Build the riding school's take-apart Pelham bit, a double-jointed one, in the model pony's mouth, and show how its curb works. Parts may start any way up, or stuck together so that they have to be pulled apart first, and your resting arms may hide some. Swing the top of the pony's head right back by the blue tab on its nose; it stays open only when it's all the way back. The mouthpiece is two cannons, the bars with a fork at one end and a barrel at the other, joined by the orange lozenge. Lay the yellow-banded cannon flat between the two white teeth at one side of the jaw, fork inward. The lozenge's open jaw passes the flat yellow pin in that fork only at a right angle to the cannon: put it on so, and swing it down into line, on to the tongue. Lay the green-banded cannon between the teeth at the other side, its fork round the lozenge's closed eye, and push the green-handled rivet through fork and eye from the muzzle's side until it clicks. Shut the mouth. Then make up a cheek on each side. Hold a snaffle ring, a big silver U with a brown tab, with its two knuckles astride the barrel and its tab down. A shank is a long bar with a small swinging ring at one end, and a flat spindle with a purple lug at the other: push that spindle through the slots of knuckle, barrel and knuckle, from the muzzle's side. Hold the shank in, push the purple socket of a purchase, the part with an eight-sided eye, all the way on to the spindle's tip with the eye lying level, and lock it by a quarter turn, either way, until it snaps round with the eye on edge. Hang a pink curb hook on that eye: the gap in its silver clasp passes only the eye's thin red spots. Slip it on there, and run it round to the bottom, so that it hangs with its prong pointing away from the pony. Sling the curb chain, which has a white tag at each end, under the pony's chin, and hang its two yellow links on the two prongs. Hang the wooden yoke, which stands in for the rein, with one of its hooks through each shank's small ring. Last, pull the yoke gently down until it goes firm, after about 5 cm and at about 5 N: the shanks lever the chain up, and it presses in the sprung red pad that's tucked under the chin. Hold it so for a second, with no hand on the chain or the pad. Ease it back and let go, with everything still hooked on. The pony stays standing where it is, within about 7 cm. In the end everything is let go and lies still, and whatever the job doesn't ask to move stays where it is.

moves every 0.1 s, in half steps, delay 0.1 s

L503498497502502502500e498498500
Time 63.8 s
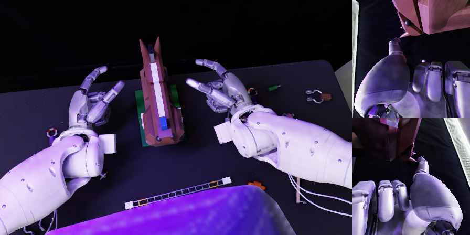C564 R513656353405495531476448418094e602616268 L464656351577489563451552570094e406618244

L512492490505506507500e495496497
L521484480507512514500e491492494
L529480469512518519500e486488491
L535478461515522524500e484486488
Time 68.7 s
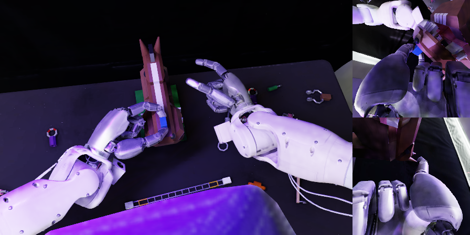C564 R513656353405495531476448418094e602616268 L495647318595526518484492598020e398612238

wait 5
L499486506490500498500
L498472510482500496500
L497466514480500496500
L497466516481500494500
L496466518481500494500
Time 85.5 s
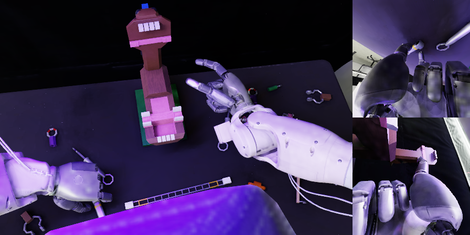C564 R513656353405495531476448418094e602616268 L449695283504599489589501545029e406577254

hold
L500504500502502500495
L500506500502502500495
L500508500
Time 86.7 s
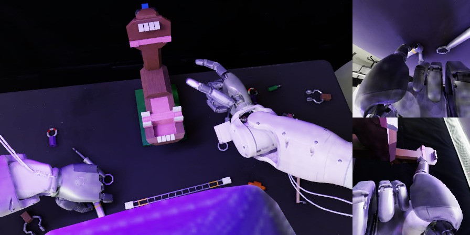C564 R513656353405495531476448418094e602616268 L449698283504599490590501544027e406580254

L500504500
L500504500
L500504500
L500504500
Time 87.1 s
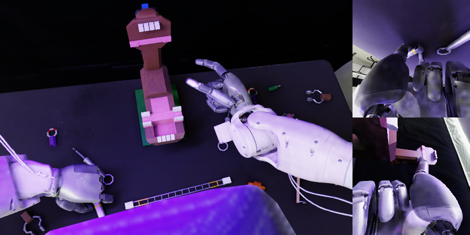C564 R513656353405495531476448418094e602616268 L449698283504599490590501544027e406581255

L500500500
hold
L500498500
hold
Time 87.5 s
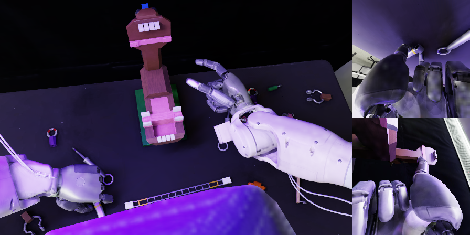C564 R513656353405495531476448418094e602616268 L449698283504599490590501544027e406581255

L498500500500500500482
L498502500500500500482
L500502500500500500495
L500500500500500500495
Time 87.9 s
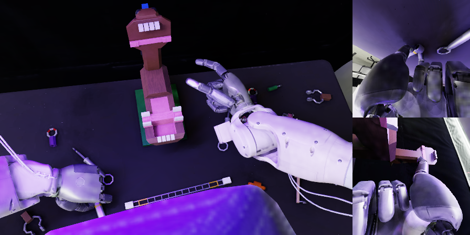C564 R513656353405495531476448418094e602616268 L449698283504599490590500544014e406580254

L498500500500500500495
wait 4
L500474500
L500448500
L501432504
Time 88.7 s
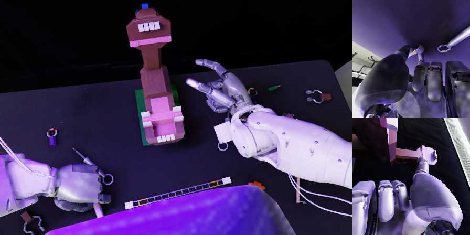C564 R513656353405495531476448418094e602616268 L449694282504599490590501543014e405578253

L500424502
L500418502
L502414502e502432472
L502414502e510430473
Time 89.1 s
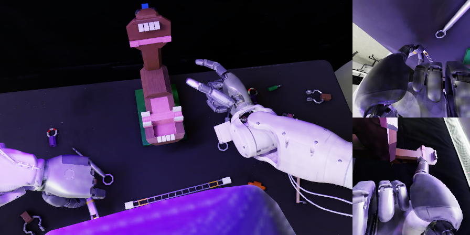C564 R513656353405495531476448418094e602616268 L449677282504599490590501544014e402566246

L500414502
L500452502
L502490502
hold
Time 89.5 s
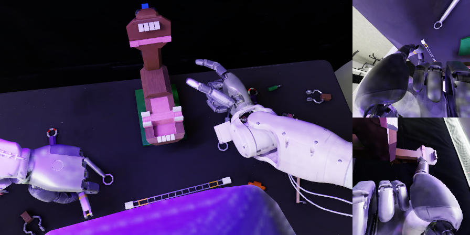C564 R513656353405495531476448418094e602616268 L449664283504599490590501543014e403556241

hold
L505496507500496498490e502498502
L519492527503486497490e507496508
L536486551506474493490e515496516
L550478570506464491490e522494521
